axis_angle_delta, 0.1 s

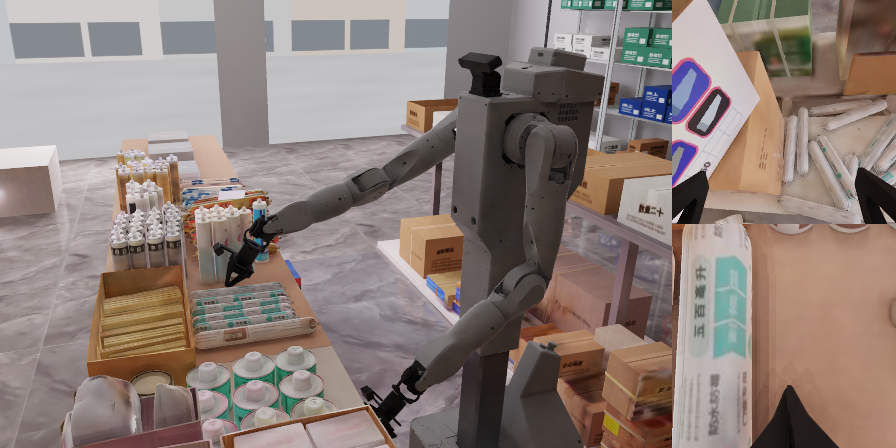R 897 -126 34, 56 -5 -82, -9 -100 0, 0. L 592 302 -298, 77 12 -63, 1 -99 -17, 89. Base. Camera 1142 1634 874, -31 -89 -34, -95 33 0

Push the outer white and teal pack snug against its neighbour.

right position: 0.1 0.8 -1.2; rotation: 0.23 0.97 0.05 1.5
left position: 0.0 0.0 0.0; rotation: 0.27 0.51 0.82 0.1
base: 0.0 0.0 0.0
